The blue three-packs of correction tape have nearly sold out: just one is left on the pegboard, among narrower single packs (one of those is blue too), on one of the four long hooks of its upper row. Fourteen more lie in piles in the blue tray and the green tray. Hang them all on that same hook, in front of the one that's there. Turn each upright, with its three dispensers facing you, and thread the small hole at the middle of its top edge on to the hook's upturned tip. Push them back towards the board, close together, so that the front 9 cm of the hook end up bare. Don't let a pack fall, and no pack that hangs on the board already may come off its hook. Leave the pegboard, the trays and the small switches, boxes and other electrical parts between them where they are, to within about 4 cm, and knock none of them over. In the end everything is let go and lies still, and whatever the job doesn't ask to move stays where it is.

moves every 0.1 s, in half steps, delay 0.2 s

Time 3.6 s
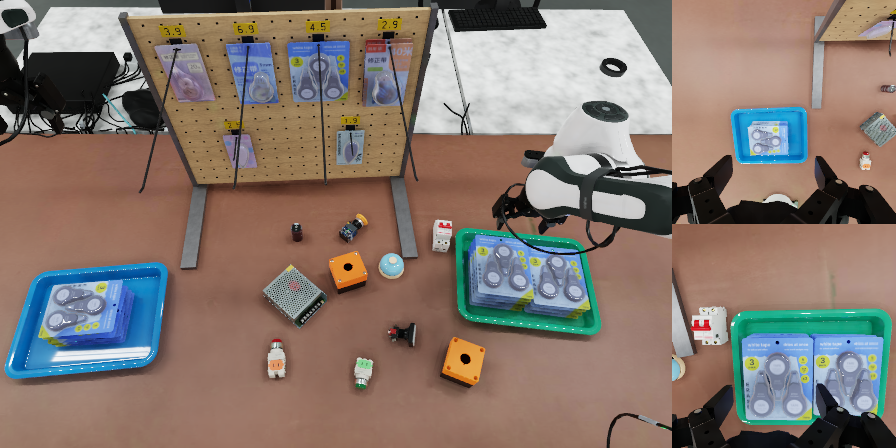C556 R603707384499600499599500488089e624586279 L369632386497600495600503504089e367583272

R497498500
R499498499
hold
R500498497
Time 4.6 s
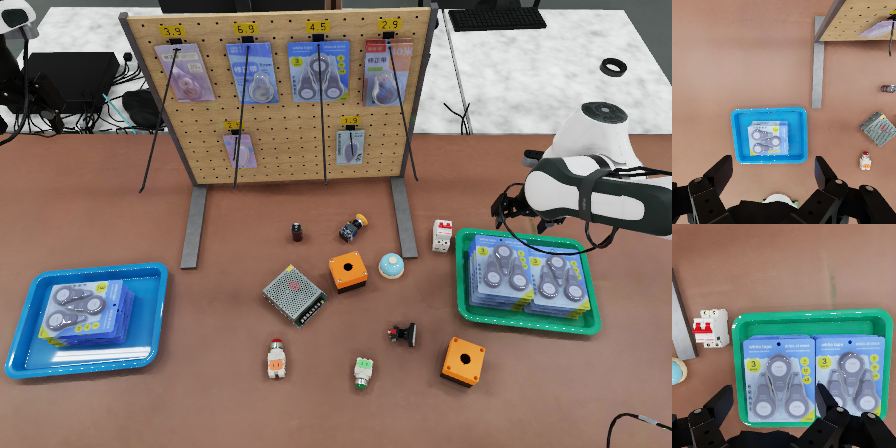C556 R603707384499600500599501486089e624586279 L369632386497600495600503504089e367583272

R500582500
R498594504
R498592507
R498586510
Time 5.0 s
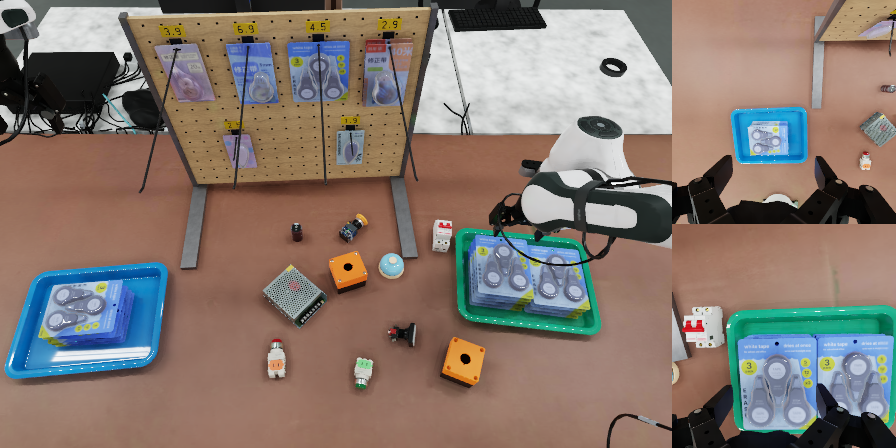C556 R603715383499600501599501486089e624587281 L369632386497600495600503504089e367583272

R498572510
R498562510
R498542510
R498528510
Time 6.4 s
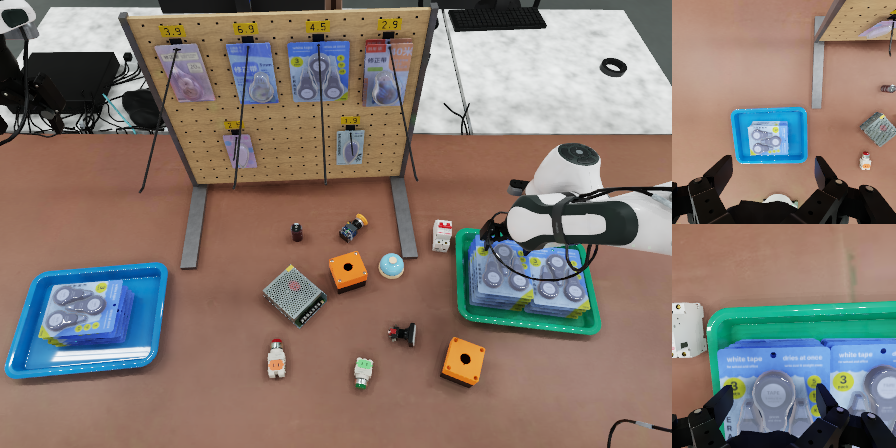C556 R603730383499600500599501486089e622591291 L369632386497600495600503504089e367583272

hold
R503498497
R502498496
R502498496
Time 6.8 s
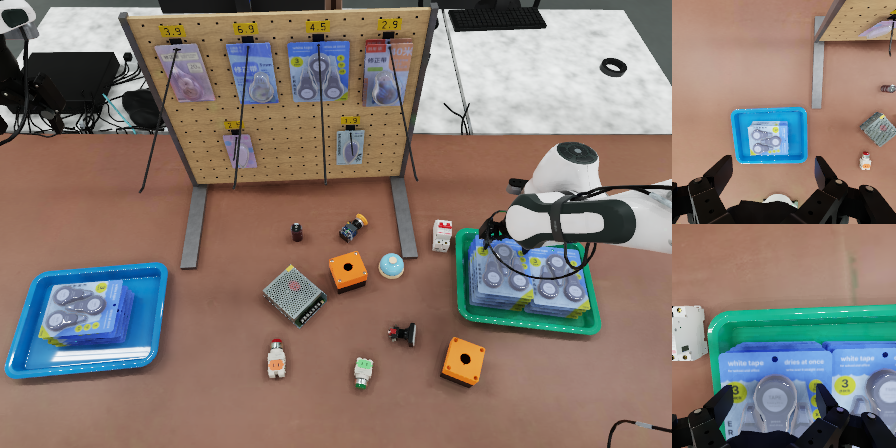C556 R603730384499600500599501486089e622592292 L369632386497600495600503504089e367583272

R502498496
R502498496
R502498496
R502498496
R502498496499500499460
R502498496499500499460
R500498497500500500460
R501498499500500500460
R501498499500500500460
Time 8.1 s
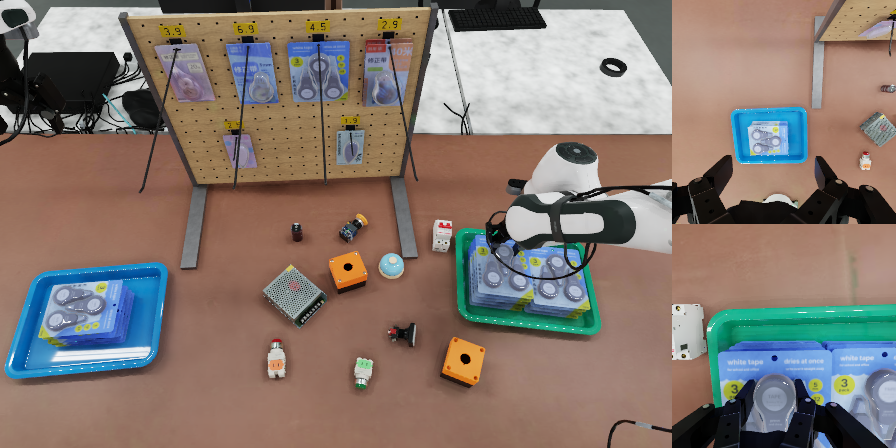C556 R603730384500600500599500487047e622592292 L369632386497600495600503504089e367583272

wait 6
R501482499
R501468499
R499442499
R497420500503500500490
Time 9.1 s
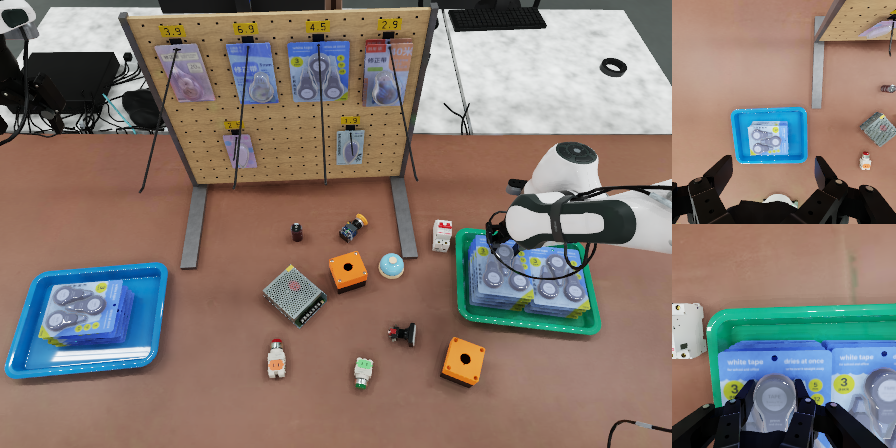C556 R603730384500600499599500487047e622591291 L369632386497600495600503504089e367583272

R481408488516500499490
R466406475526498498490
R437402444543496499490
R417398419555494498490
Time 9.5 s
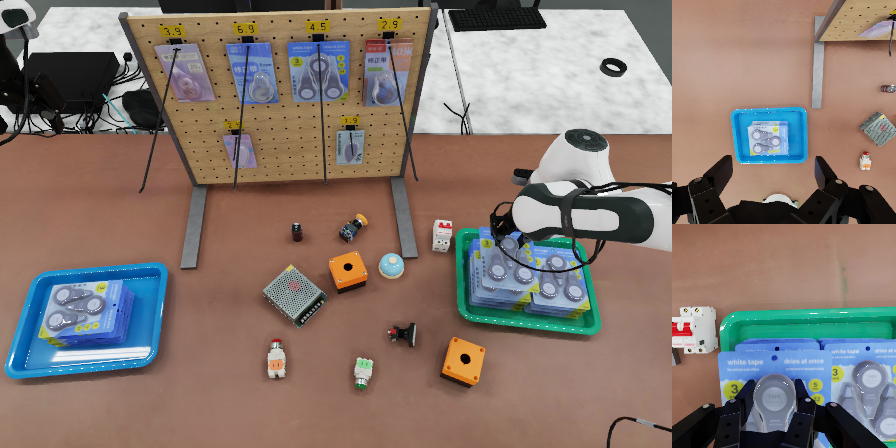C556 R602720384500600502599500487047e623588284 L369632386497600495600503504089e367583272

R404392398567492499490
R401386387569492499490
R404382384571492500490
R413382390572492499490
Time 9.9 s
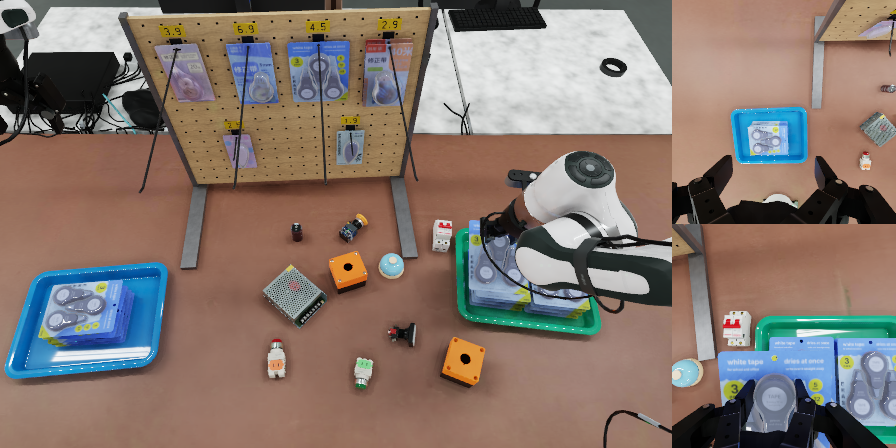C556 R589705376502596528600501490047e623583263 L369632386497600495600503504089e367583272

R422380398574494497490
R427380406575494496490
R430376412575494496490
R430372415578494496490
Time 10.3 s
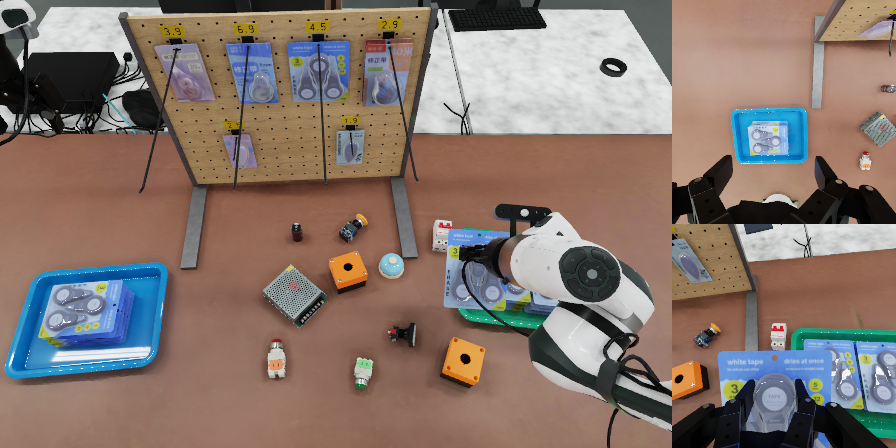C556 R570688360499581559600504496047e621585231 L369632386497600495600503504089e367583272

R430368418579494495490
R427364421581494496490
R431370425577494498490
R432376429569496499490
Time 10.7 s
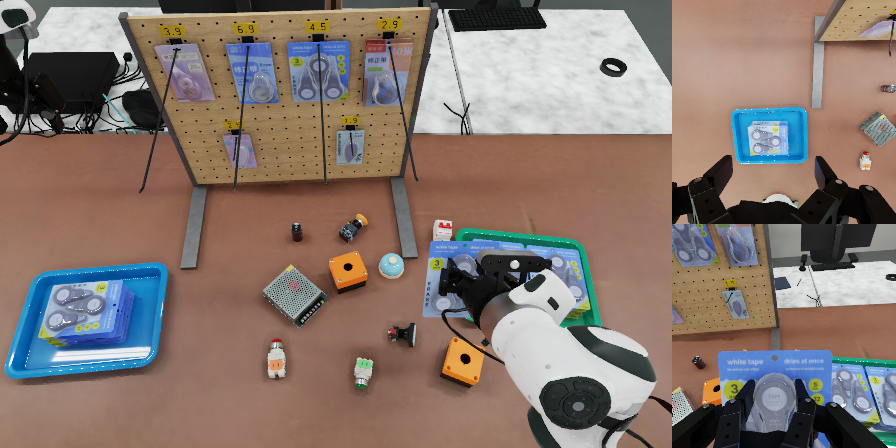C556 R558675347498560580600503501047e617599203 L369632386497600495600503504089e367583272

R447396448557496500490
R453412467544496500490
R465436491527496503490e478562474
R473456509514498503490e468526494
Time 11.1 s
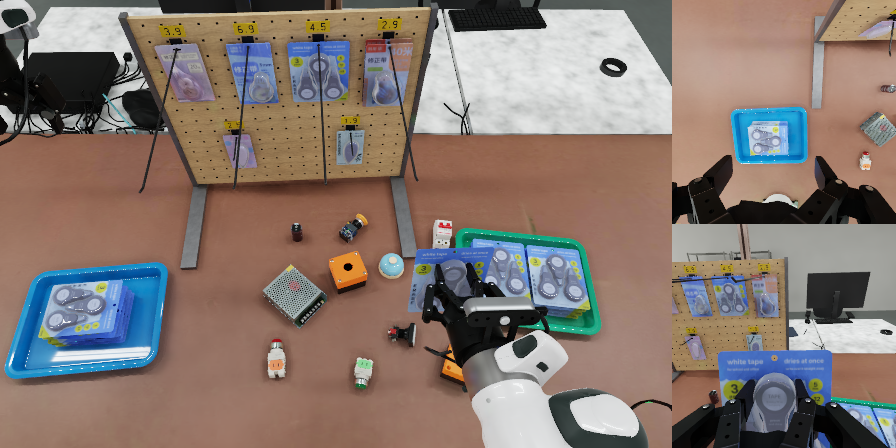C556 R547658336496526596600499504047e616625181 L369632386497600495600503504089e367583272

R477474513507498502490
R478484512
R476486506
R474490502501494501490
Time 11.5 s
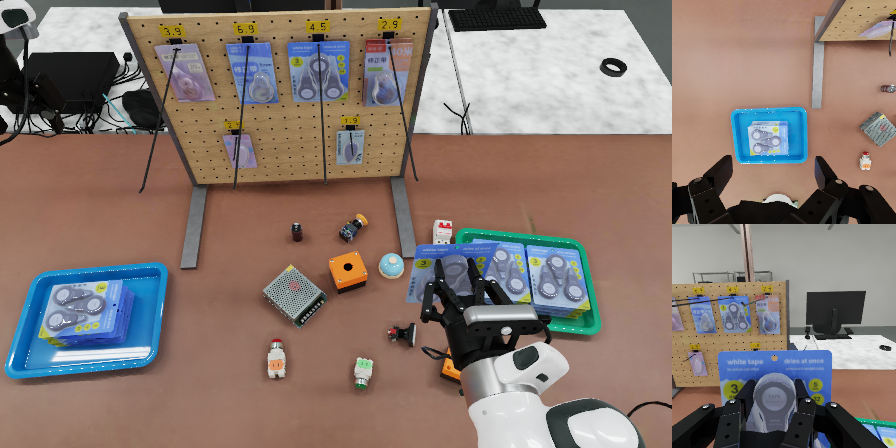C556 R546653336497519598600499503047e615632178 L369632386497600495600503504089e367583272

R473492500501494501490
R473492500501494501490
R476492500
R484496501
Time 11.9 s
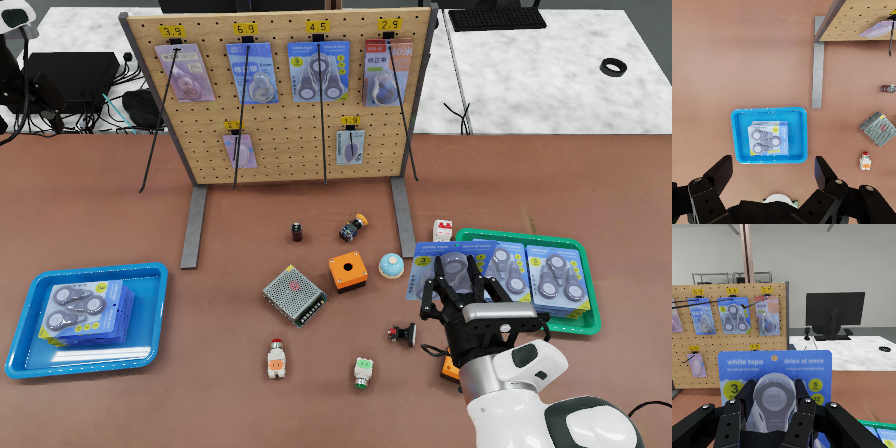C556 R546652336497518598600499503047e614632178 L369632386497600495600503504089e367583272

R491502502
R496504501
R499506499
R499504499
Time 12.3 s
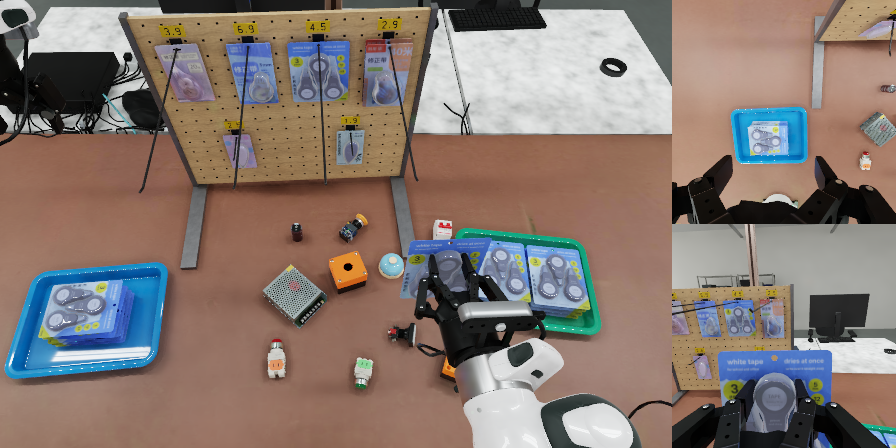C556 R544650337495517598600500505047e612632179 L369632386497600495600503504089e367583272

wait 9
R486504497
R473504495
R442504491
R420504490
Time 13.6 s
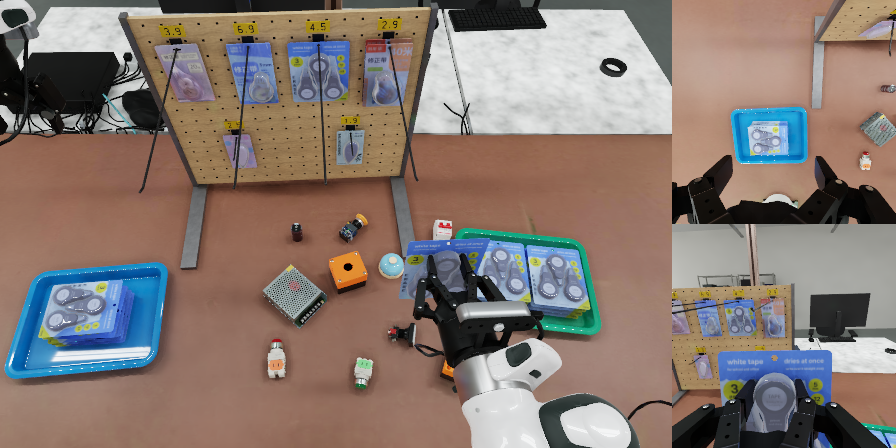C556 R543651337495517598600500505047e612632179 L369632386497600495600503504089e367583272

R390504490
R367506492
R363506496
R368508499497506503490
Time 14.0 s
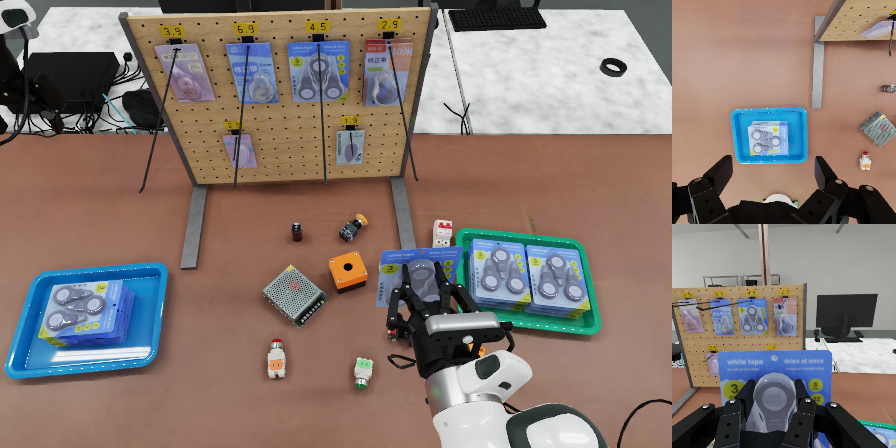C556 R530652333493516598600499507047e609631180 L369632386497600495600503504089e367583272

R399504509497506503490
R427502518496504501490
R461500525494504503490
R483498529494504503490
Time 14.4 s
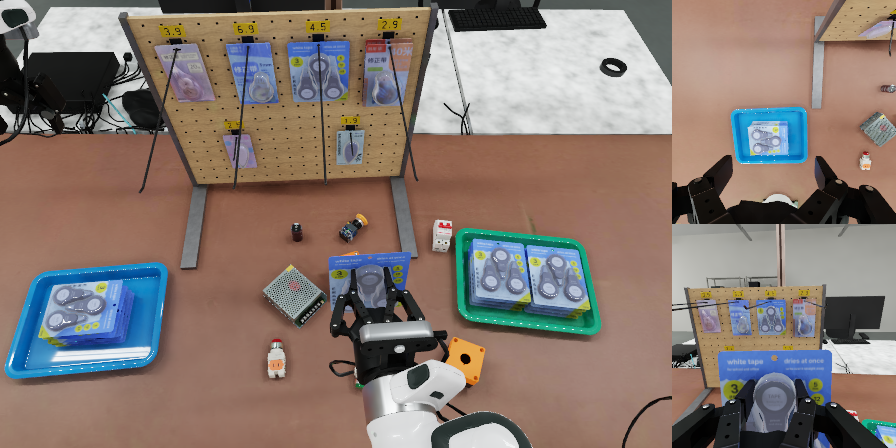C556 R511652331493515599600499507047e599629184 L369632386497600495600503504089e367583272

R498502521494504503490
R501506513
R503506506
R503506503
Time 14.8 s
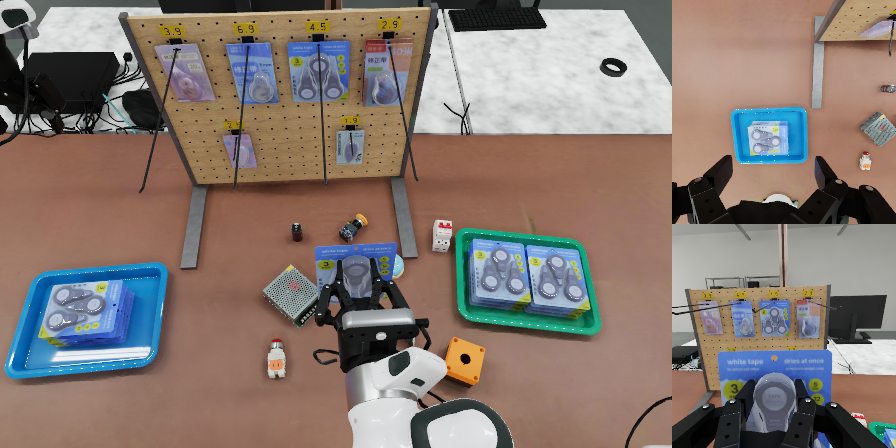C556 R507651335494516599600500506047e594628187 L369632386497600495600503504089e367583272

R501506501
R503506503
R503506503
R503504503
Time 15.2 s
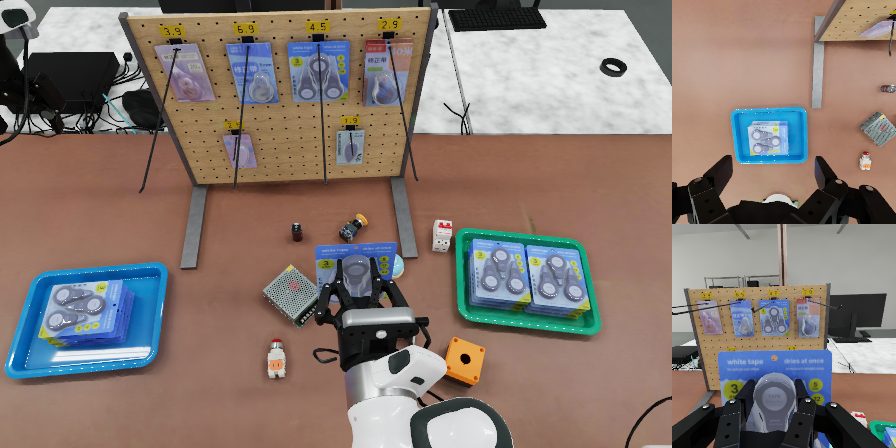C556 R507651335494517598600501506047e593628188 L369632386497600495600503504089e367583272

R503502503
hold
hold
hold
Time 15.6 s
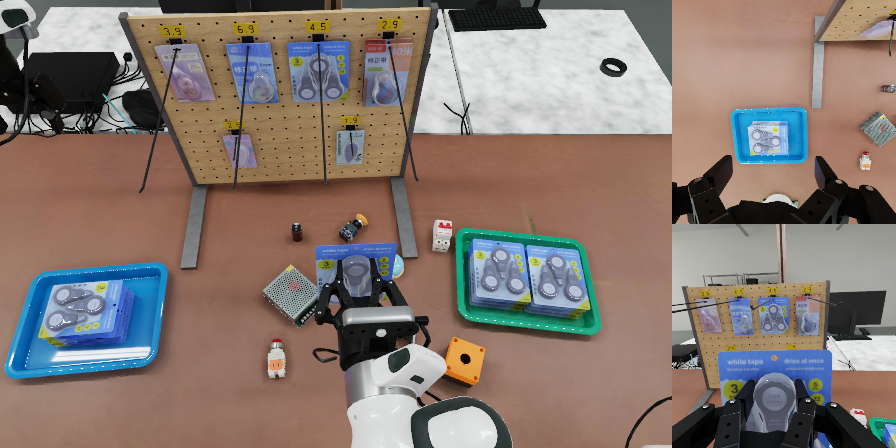C556 R507652335494518598600501506047e593628188 L369632386497600495600503504089e367583272

hold
R491490508
R481482518
R462466535
R445454553
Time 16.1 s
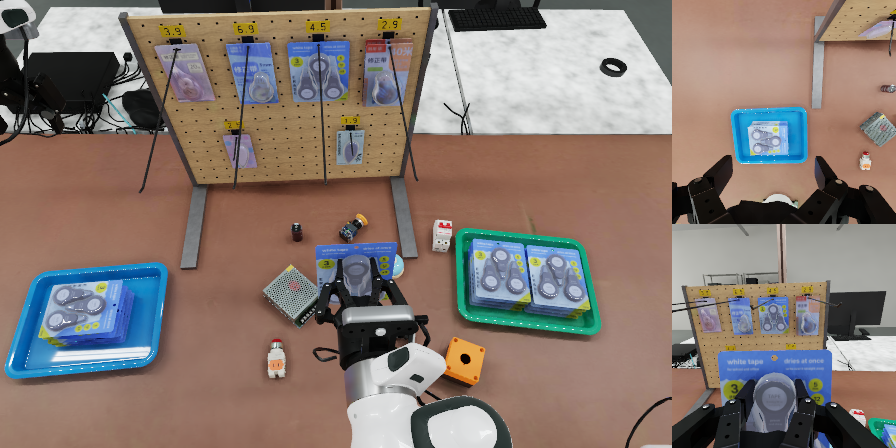C556 R507651335495518598600500506047e592628188 L369632386497600495600503504089e367583272

R438450560
R434452561
R446464547
R456474532
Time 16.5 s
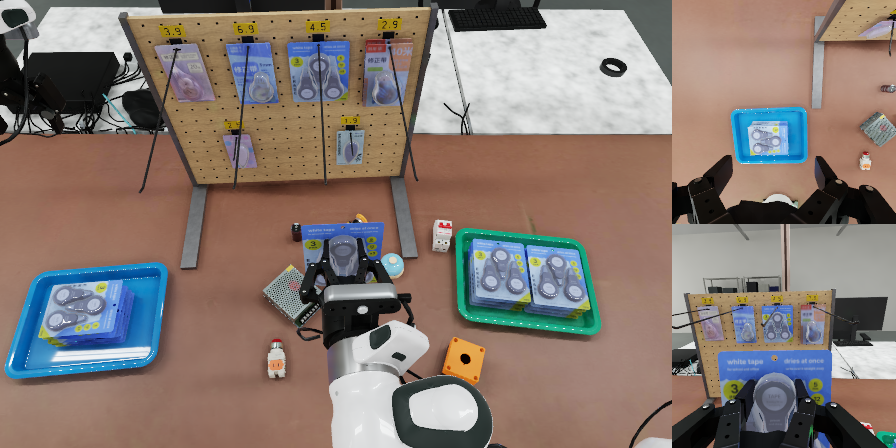C556 R501645342495516599600500505047e586627193 L369632386497600495600503504089e367583272

R473486514
R486494502
R493500495
R497500494
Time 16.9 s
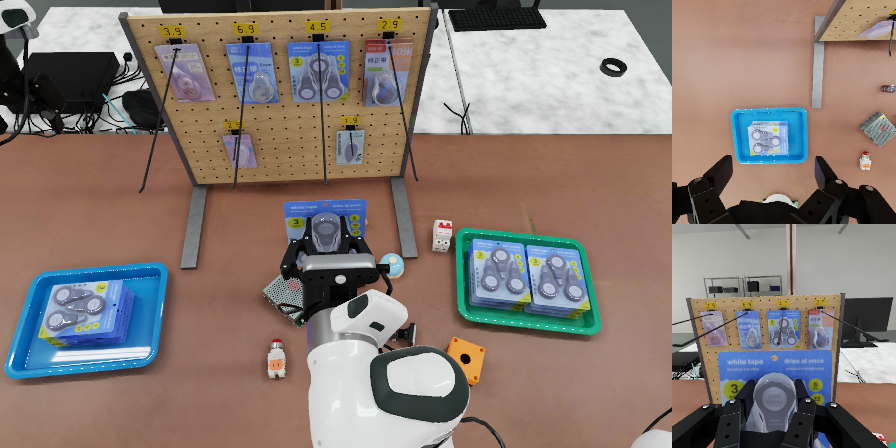C556 R495641348495517598600500505047e580624200 L369632386497600495600503504089e367583272

R499500496
R499500496
R499500496
R499500496
hold
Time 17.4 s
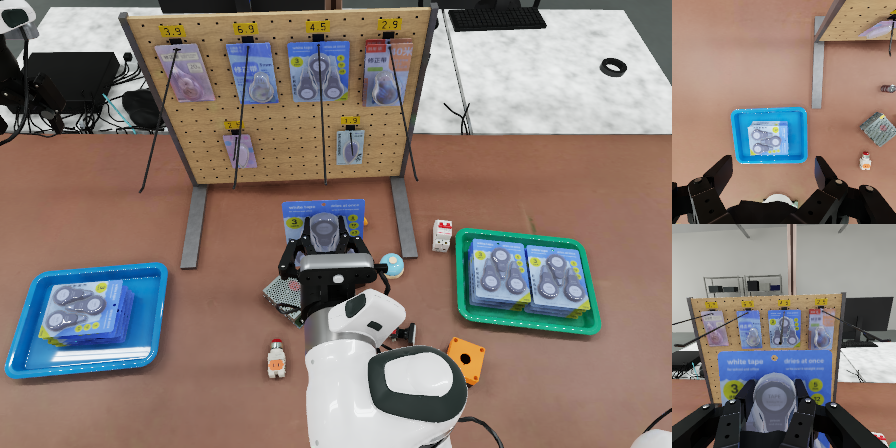C556 R494641348495517598600500505047e580623200 L369632386497600495600503504089e367583272

hold
hold
hold
hold
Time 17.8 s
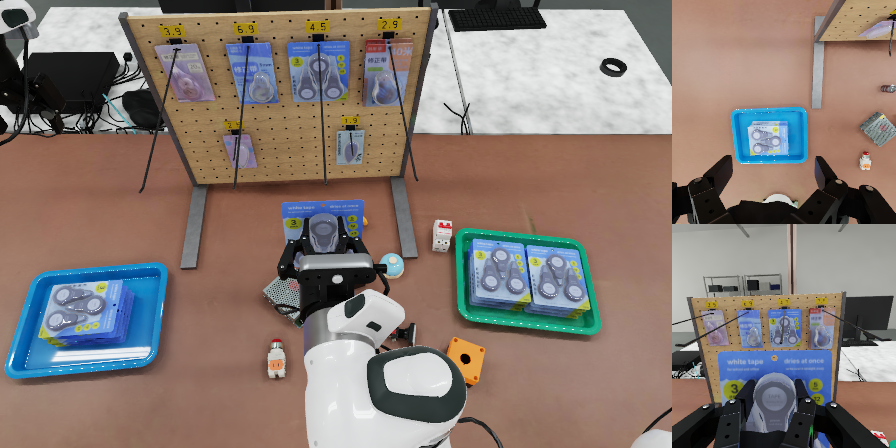C556 R494641348495518598600500505047e581623200 L369632386497600495600503504089e367583272

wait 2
R502496511
R502496523
R501494537
R499492550
R495492548
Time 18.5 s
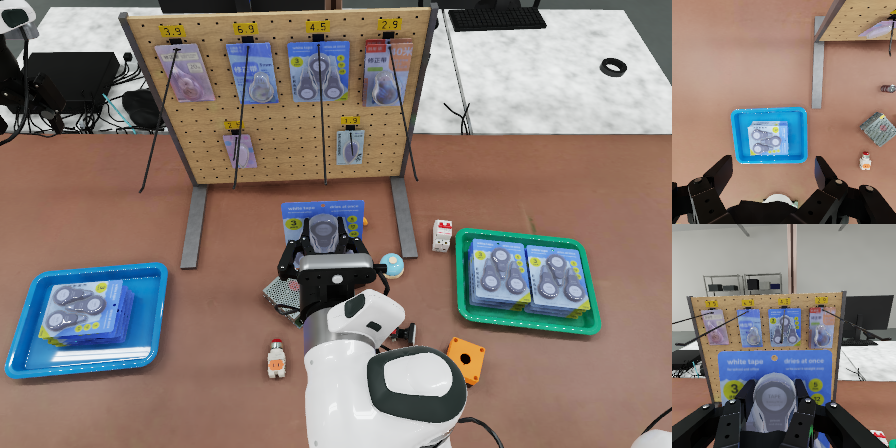C556 R494641348495518598600500505047e580622201 L369632386497600495600503504089e367583272

R488492543
R486496535
R485498530
R485500528
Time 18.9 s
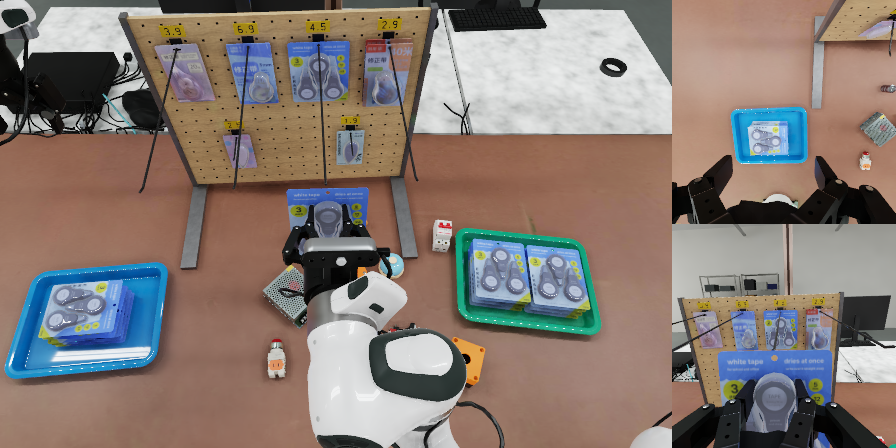C556 R496640354496518598600500504047e578622203 L369632386497600495600503504089e367583272

R485502528
R485504528
R486506529
R492506524
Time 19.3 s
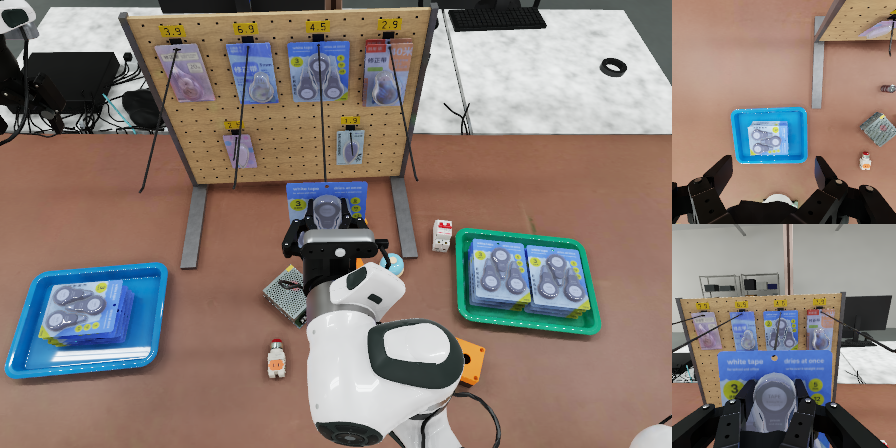C556 R495640356496518598600500504047e577622205 L369632386497600495600503504089e367583272

R496502517
R495500513
R494498508
R494498508
